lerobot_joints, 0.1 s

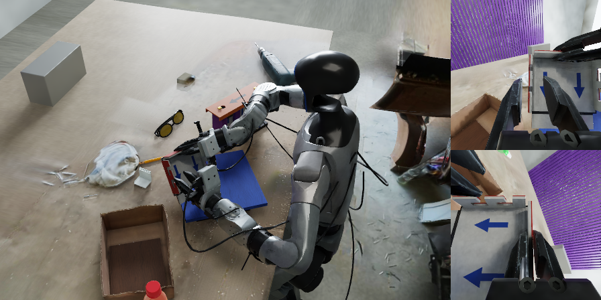R joints -83 -20 64 -15 40 64 -29, 359 101 198, 82 51 -27, 46 -31 83, 5. L joints 8 67 -8 -27 -47 -14 7, 315 173 182, 93 -37 8, -36 -93 -12, 24. Camera -112 938 1047, 28 -70 -66, -93 -38 0
{"right_j1.pos": -83.1, "right_j2.pos": -20.4, "right_j3.pos": 64.2, "right_j4.pos": -14.7, "right_j5.pos": 40.4, "right_j6.pos": 64.4, "right_j7.pos": -29.1, "right_grip.pos": 6, "left_j1.pos": 8.4, "left_j2.pos": 66.7, "left_j3.pos": -8.5, "left_j4.pos": -26.8, "left_j5.pos": -47.5, "left_j6.pos": -14.2, "left_j7.pos": 6.9, "left_grip.pos": 30}

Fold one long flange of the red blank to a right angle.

{"right_j1.pos": -85.0, "right_j2.pos": -32.1, "right_j3.pos": 65.6, "right_j4.pos": -20.0, "right_j5.pos": 41.0, "right_j6.pos": 55.5, "right_j7.pos": -14.0, "right_grip.pos": 0, "left_j1.pos": 10.9, "left_j2.pos": 67.5, "left_j3.pos": -8.0, "left_j4.pos": -26.6, "left_j5.pos": -47.5, "left_j6.pos": -14.4, "left_j7.pos": 6.8, "left_grip.pos": 29}
